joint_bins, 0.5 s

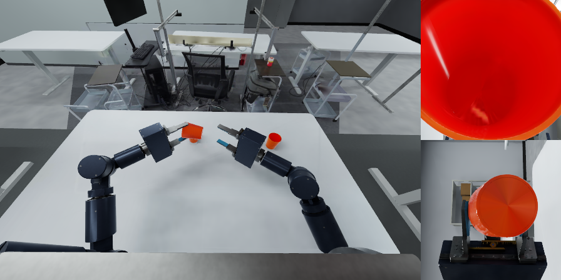R joints 103 -103 63 101 42 -40 -131, 523 -43 240, 58 82 0, 1 -1 -100, 83. L joints -87 -119 98 -121 -43 69 -30, 549 100 233, 57 -82 -2, 1 -2 100, 66. Torso joints 471. Base. Head 0 52. Camera 153 0 675, 62 0 -78, 0 -100 1

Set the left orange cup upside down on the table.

128 125 128 124 129 132 127 192 130 129 129 129 124 125 129 75 128 128 128 128 128 128
